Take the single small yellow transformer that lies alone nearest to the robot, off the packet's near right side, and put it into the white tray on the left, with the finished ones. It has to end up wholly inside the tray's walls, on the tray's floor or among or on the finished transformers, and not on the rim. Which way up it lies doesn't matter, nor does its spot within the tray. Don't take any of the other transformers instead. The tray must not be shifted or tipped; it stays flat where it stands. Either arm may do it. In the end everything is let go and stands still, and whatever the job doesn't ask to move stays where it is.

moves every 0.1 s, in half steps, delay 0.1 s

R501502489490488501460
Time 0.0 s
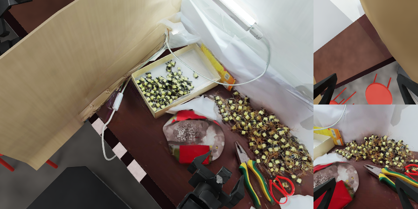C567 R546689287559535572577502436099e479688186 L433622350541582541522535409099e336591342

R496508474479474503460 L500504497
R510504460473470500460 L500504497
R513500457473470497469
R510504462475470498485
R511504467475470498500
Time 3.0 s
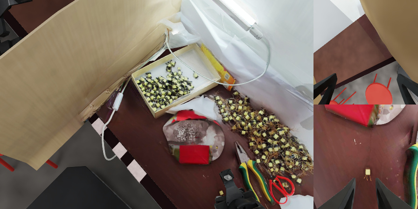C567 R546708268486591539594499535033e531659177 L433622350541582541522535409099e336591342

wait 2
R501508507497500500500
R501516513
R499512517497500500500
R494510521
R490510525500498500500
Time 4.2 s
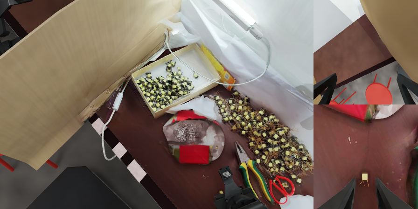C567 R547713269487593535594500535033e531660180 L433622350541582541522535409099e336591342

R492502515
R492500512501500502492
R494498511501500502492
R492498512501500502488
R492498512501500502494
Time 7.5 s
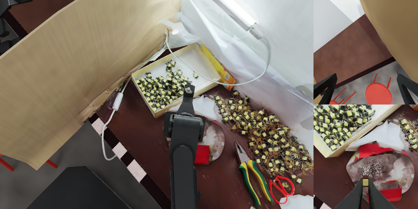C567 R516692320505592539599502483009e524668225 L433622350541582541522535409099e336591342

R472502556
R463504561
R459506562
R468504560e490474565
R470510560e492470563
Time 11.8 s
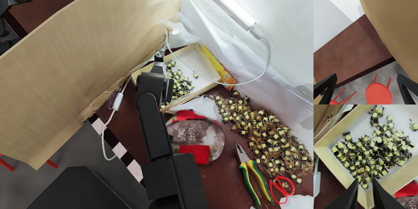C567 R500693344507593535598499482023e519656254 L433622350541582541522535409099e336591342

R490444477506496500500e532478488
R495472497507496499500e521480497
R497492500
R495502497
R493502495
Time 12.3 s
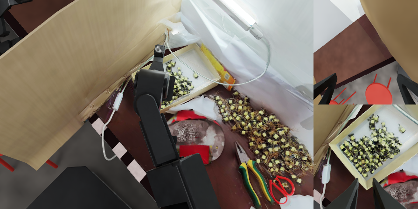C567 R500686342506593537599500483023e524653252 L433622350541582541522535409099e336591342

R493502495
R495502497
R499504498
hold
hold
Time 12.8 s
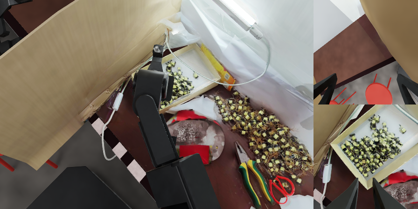C567 R499685341506592538599500484023e524653252 L433622350541582541522535409099e336591342

hold
hold
hold
hold
hold
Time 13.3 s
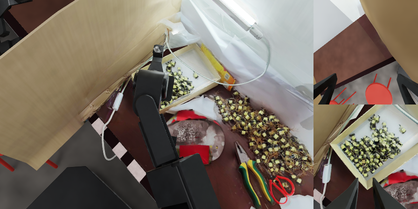C567 R499685341506592538599500484023e524653252 L433622350541582541522535409099e336591342

hold
hold
hold
hold
hold
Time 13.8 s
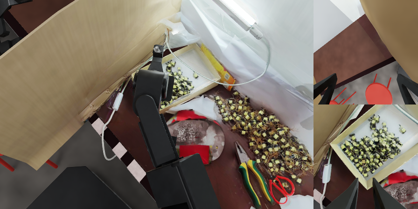C567 R499685341506592538599500484023e524653252 L433622350541582541522535409099e336591342

done
